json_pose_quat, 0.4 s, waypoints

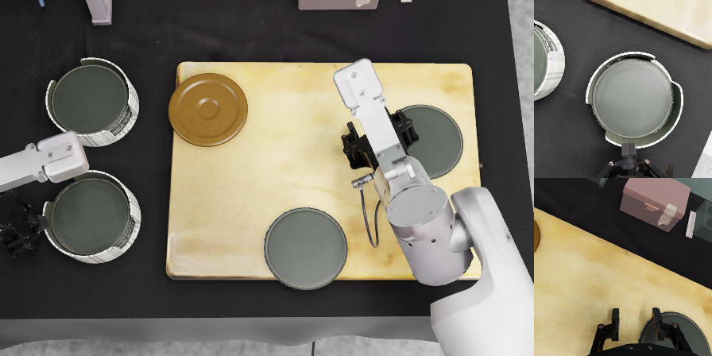R 479 -308 57, 72 13 -68, 39 -89 24, 39. L 340 108 44, 11 -24 -97, -90 -43 0, 0. Camera 157 -201 873, 29 3 -96, 3 -100 -2
{"right": {"position": [0.479, -0.308, 0.057], "rotation": [0.030, 0.888, 0.231, 0.397], "gripper": 0.039}, "left": {"position": [0.340, 0.108, 0.044], "rotation": [0.072, 0.840, -0.527, 0.110], "gripper": 0.000}}

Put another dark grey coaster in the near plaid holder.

{"right": {"position": [0.503, -0.346, 0.059], "rotation": [0.024, 0.919, 0.106, 0.380], "gripper": 0.040}, "left": {"position": [0.340, 0.107, 0.044], "rotation": [0.073, 0.840, -0.527, 0.109]}}
